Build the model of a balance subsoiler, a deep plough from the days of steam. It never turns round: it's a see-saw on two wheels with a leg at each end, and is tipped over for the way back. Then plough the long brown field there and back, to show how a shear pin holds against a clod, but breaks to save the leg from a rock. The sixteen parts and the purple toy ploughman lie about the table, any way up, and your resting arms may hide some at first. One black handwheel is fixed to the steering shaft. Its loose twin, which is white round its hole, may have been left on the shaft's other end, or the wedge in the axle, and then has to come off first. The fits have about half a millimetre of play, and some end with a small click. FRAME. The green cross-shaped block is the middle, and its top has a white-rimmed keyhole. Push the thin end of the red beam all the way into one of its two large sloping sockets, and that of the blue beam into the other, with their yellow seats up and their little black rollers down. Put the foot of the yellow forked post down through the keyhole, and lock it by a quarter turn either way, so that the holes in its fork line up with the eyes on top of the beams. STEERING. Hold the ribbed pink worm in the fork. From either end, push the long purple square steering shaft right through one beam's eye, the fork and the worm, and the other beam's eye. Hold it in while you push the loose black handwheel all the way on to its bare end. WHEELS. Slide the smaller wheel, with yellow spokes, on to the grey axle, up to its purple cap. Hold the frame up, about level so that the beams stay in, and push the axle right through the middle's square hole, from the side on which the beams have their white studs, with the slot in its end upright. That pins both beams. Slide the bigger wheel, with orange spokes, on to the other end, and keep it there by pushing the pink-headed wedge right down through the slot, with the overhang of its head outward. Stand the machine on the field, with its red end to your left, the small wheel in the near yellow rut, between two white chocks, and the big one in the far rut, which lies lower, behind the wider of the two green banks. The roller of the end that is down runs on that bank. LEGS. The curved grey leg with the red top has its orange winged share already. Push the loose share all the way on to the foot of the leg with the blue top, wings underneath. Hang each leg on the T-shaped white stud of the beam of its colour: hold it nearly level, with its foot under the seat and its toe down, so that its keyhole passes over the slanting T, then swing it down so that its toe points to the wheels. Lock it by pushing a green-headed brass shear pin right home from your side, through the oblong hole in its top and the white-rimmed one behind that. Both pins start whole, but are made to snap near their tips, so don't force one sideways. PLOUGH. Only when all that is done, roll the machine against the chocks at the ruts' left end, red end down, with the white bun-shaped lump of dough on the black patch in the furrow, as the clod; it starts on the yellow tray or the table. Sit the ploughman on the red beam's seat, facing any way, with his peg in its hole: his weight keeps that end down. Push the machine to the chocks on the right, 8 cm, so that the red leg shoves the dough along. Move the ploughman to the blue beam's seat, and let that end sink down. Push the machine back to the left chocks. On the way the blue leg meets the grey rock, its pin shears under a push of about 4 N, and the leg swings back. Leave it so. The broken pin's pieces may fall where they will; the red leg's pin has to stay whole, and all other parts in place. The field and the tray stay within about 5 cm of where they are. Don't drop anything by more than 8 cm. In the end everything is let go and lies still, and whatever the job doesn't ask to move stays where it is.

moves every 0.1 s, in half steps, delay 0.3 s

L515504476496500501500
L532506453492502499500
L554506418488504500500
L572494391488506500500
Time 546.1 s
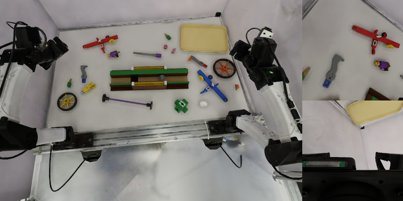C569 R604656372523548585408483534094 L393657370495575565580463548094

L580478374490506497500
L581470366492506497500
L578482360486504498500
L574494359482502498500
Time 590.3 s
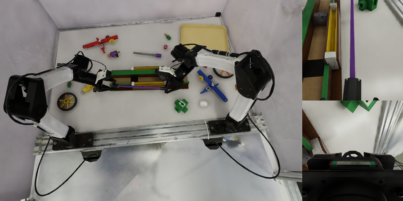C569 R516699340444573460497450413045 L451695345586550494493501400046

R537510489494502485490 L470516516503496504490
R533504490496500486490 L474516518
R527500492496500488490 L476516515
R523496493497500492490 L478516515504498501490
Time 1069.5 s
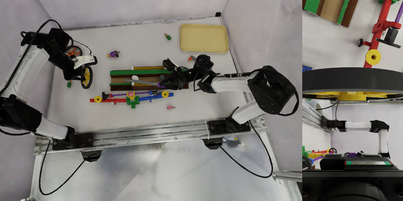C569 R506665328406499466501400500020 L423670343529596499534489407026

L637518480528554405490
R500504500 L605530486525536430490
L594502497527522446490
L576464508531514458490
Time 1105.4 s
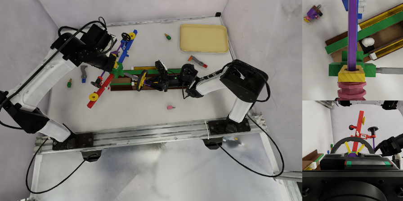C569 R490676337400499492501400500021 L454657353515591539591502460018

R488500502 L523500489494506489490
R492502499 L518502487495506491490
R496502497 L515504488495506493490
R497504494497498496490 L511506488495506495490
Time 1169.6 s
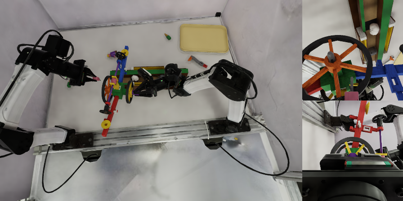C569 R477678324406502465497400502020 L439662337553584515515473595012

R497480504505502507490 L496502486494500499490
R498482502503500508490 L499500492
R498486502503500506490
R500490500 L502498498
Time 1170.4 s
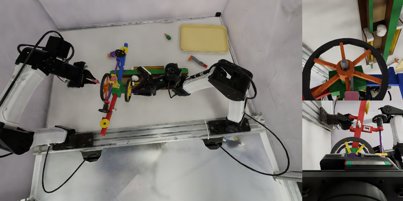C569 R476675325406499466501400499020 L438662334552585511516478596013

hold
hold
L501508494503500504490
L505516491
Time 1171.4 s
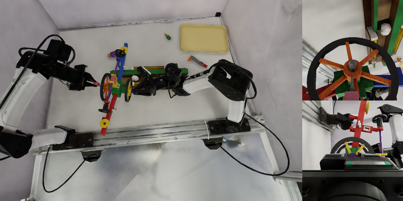C569 R476675325406499466502400499020 L439664332552585510516479596012

L506500515504498501490
L506498515504498501490
L506498513
L504500514
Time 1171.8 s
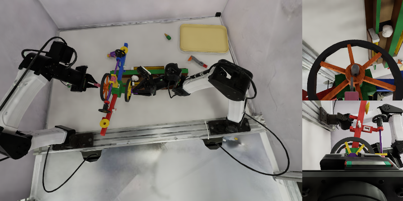C569 R476675325406499466502400499020 L439666331552585510515479597012

L504500514
L504498514
L504498514
L504500512
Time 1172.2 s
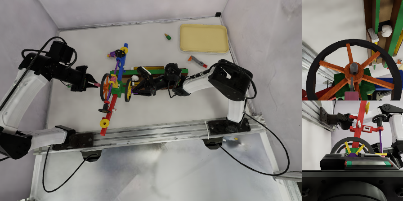C569 R476676325406499466501400499020 L439665332552585510515479597012

L503500510
L503500508
L501500504
hold
hold
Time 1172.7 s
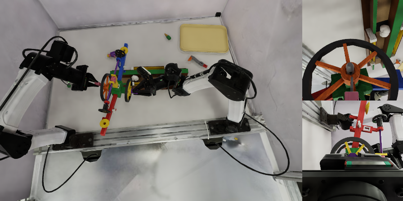C569 R476676325406499466501400500020 L440666333552585511515478596012

hold
hold
L501500496
L501498494502502498490
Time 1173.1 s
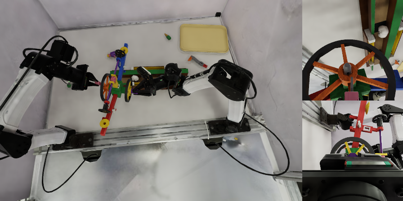C569 R476676325406499466501400500020 L440665333551585512515477596012

L501500494
L499502494
L499506494500500500490
L497510494
L497510494
L497510492
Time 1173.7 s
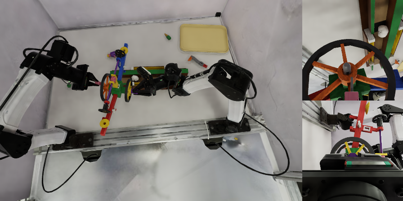C569 R476676325406499466501400500020 L440665334551585512515477596012

L497510492
L497510490
L497510490
L495510491
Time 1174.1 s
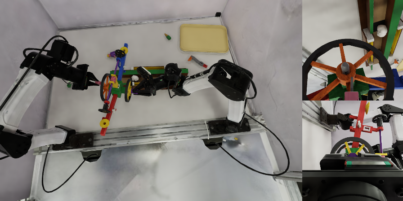C569 R476676325406499466501400500020 L440665334552585513515476596012

L497508492
L497502494
hold
hold
hold
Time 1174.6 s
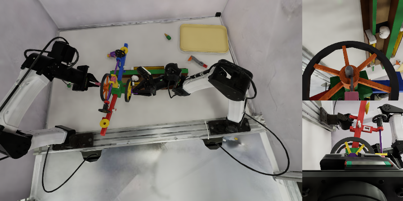C569 R476676325406499466501400500020 L440667333551585512515478596012

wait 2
L498502500
L498502502502500500490
L498504500
L500504500500500498490
L502502500
L502502500
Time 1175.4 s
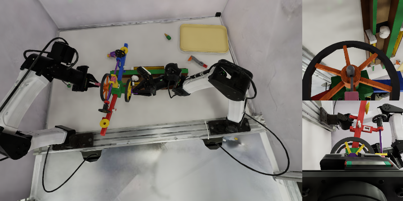C569 R476676325406499466501400500020 L440667332551585512515478596012

L504504497
L501502496
L499502496
L499504496500500500490
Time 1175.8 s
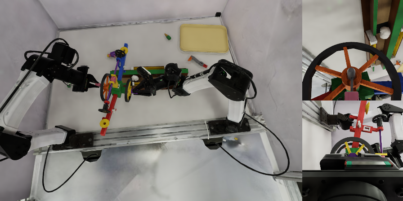C569 R476676325406499466501400500020 L440668332551585512515477596012

L499504496
L499504496
L499502496
L499502496
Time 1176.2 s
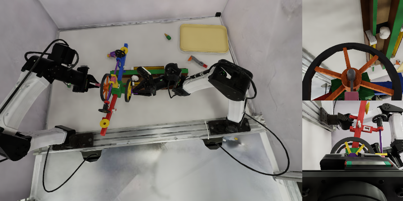C569 R476676325406499466501400500020 L440668332552585513515476596012

L499502496
L499502496
L499502496
L499502496
hold
L499502496
hold
L499502496
hold
L498498502488500502490
L499494506480502501490
L499492508480502501490
L501494508476502501490
L499492508478502499490
L499494510476502499490
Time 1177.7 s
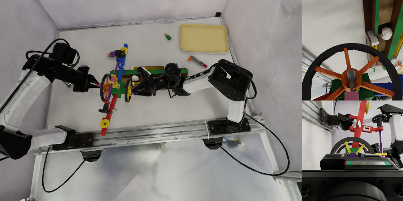C569 R476676325406500465501400500020 L440669333550586507515483597012

L499496510474502499490
L499502506482502498490
L499502504492502497490
L498500502
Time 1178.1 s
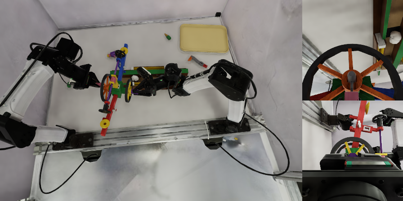C569 R476676325406500465500400500020 L440669333549587499515493599012

L496504503
L496508503
L497512504
L497514504
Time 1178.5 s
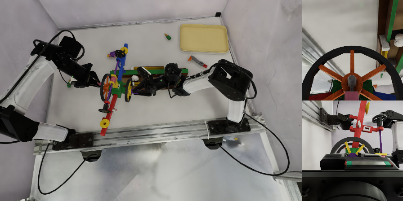C569 R476676325406499465501400500020 L441670334549587494516498599012

L497504506
L497496506503500496490
L497496504504498499490
L498502502502498502490
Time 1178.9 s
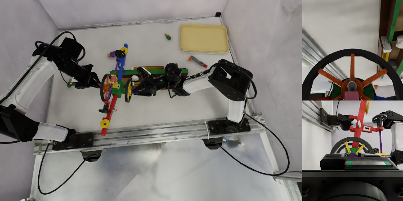C569 R476676325406499465501400500020 L441672333549587493516499599012

L498504502
L496504503
L495504505
L494502503
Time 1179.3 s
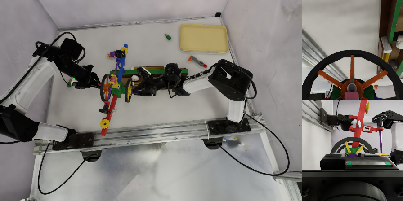C569 R476676325406499465501400500020 L441672333549587493516499599012

L494502503
L494502503
L494502503
L496502503
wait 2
R508504497496498497490 L502498500500500498519
R517510494491496491490 L508494499499500496519
R510506497496498497490 L504496499500500498517
R500504500500500500490 L502496502
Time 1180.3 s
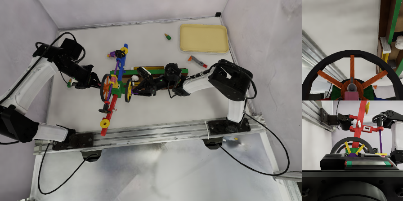C569 R476676325406500465500400500020 L441672333549587494515498599013

R496508501 L491482507500500500500
R496514503 L482468513
R496516501 L480442515510514503500
R496518501497498494490 L485422520521528505500
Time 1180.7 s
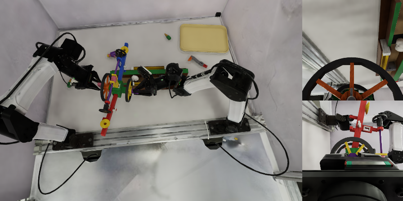C569 R477674325406498466503400499020 L440673333548588494515499599030

R498518500497498494490 L499420522536550513500
R498518500497498494490 L507426525547564520500
R507518505499516494490 L519434534558572527500
R517516510503532494490 L532438542566578527500
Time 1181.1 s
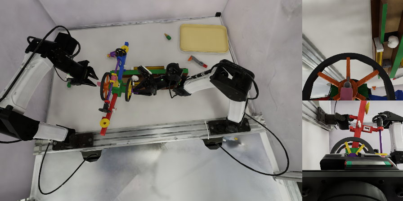C569 R477673325406498466503400499020 L437665336545589498519492598030

R526520517503554492490 L539444549568580529500
R531512518507566491490 L546446556571580531500
R525508523509572493490 L559450565571580531500
R522512531509576491490 L572448571575580530500
